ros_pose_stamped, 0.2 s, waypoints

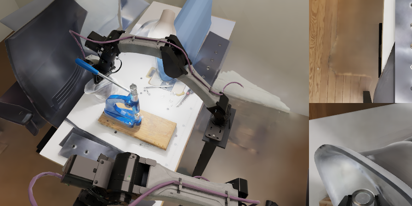R 558 -161 128, 35 32 -88, -9 -92 -38, 16. L 270 278 323, 49 2 -87, 3 -100 0, 90. Camera 53 369 977, 22 -51 -83, -92 -39 0
right_pose: {position: {x: 0.5583, y: -0.1605, z: 0.1282}, orientation: {x: -0.966, y: 0.078, z: -0.166, w: 0.181}}
right_gripper: {position: 0.0157}
left_pose: {position: {x: 0.2698, y: 0.2775, z: 0.3231}, orientation: {x: -0.968, y: -0.013, z: -0.252, w: 0.005}}
left_gripper: {position: 0.0896}

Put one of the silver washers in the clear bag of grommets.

right_pose: {position: {x: 0.5564, y: -0.1586, z: 0.1197}, orientation: {x: -0.970, y: 0.087, z: -0.159, w: 0.159}}
right_gripper: {position: 0.0114}
left_pose: {position: {x: 0.2697, y: 0.2775, z: 0.3231}, orientation: {x: -0.968, y: -0.013, z: -0.252, w: 0.005}}
